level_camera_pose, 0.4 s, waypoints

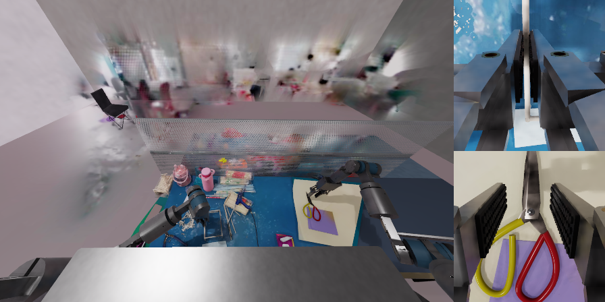R 584 785 447, 2 99 15, 99 0 -13, 35. L -128 818 279, 0 100 0, 99 0 14, 4. Base. Camera 866, 0 66 75, 100 0 0
R646696362502599515599500487035 L468704320500600500599500514004 B500500500

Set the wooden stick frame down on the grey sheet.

R646696362502599515599500487036 L467701320500600501599500514000
